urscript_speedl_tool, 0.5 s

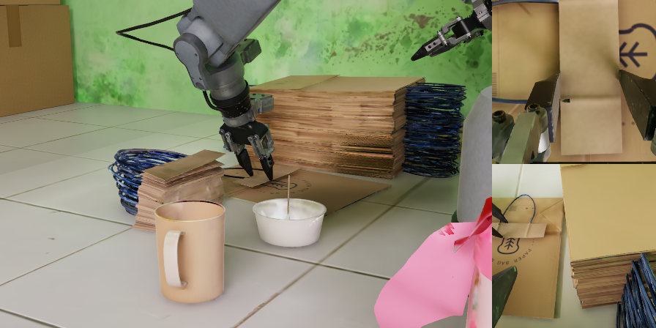R 321 106 1273, -69 57 44, 54 0 84, 101. L 26 316 1237, 29 88 38, 78 0 -62, 43. Camera 341, 0 23 97, 100 0 0

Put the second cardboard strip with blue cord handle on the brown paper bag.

speedl(in_tool([0.000, 0.000, 0.000, 0.00, 0.00, 0.00]), a=5) # right
rq_move(0) # right
speedl(in_tool([0.001, 0.000, 0.006, 0.00, 0.00, 0.00]), a=5) # left
rq_move(173) # left
